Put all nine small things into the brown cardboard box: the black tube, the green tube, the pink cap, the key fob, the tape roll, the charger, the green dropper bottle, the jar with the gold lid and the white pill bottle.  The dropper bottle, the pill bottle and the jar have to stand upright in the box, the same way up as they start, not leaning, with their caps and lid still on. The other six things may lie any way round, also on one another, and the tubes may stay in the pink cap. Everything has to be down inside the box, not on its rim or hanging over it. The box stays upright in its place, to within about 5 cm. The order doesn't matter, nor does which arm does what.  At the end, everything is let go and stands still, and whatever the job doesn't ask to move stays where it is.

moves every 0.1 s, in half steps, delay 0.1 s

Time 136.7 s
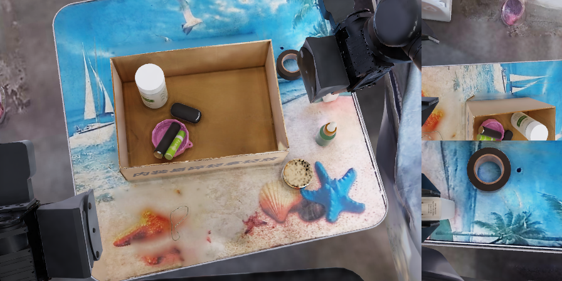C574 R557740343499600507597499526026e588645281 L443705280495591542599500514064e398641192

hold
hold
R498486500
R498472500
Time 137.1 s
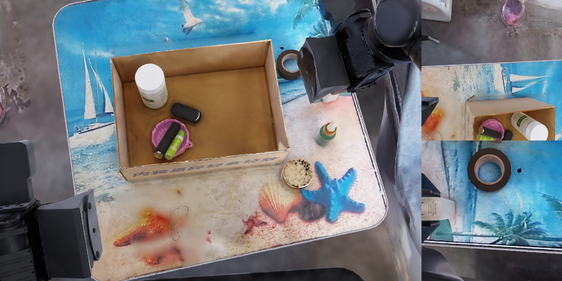C574 R556739343498600507597500526026e589645281 L443705280495591542599500514064e398641192

R492436497
R483406490
R458390482502504502490
R441388472
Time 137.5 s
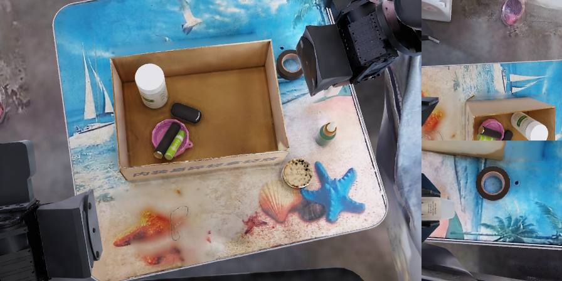C574 R554725341500600507597498525026e592646279 L443705280495591542599500514064e398641192

R409404454499504504490e503520480
R392418444499506504490e523498495
R390462433500502500490
R392494432502502496490
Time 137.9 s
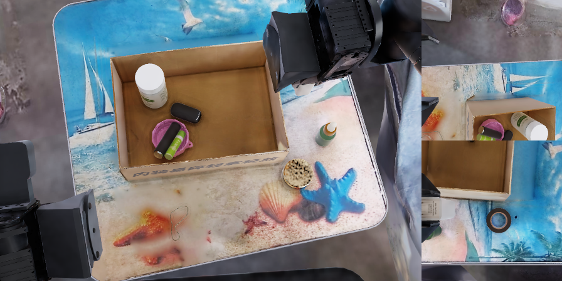C574 R536707333498600507598501519026e593648277 L443705280495591542599500514064e398641192

R386530431500502498490
R389554435500502500490e450520498
R407588442e446522493
R426608452500500498490
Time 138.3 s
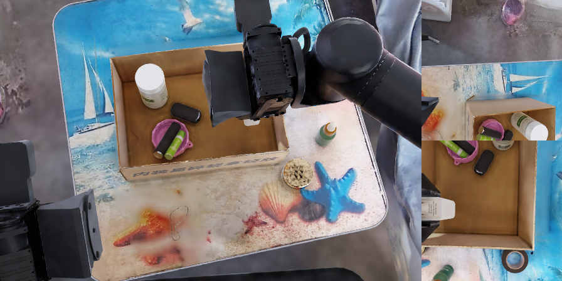C574 R512716320498600508599500515026e585651276 L443705280495591542599500514064e398641192

R452604468
R469596474496502499490
R487568488
R495546491
